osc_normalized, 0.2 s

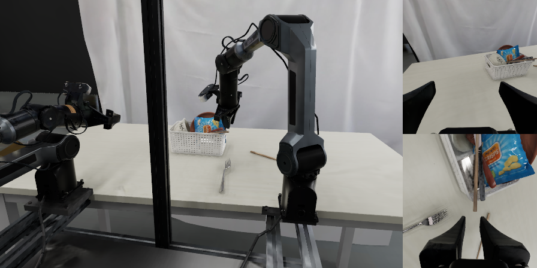R 339 -115 142, 35 -1 -94, 86 -39 32, 22. L 182 262 194, 96 -18 -22, -20 -98 -9, 100. Camera -616 -167 413, 94 14 -31, 15 -99 0

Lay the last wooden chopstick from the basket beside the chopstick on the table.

[-0.013, 0.000, -0.004, 0.009, 0.009, -0.009, 0.58, 0.000, 0.000, 0.000, 0.000, 0.000, 0.000, -1.00]
